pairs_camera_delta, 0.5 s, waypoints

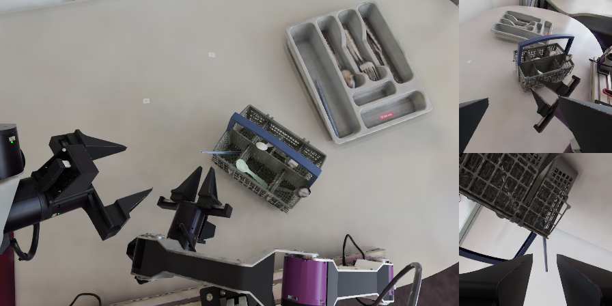R -51 40 626, 27 -85 46, -88 -2 48, 29. L -157 29 476, 59 -21 78, 57 79 -22, 87. Camera 761, 0 -26 -97

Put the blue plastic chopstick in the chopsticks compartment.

R: position x=+9 y=-42 z=+21 rotation rx=+0.3 ry=-0.1 rz=-0.3 grip=-1 | L: position x=+0 y=+0 z=+0 rotation rx=+0.0 ry=+0.0 rz=-0.1
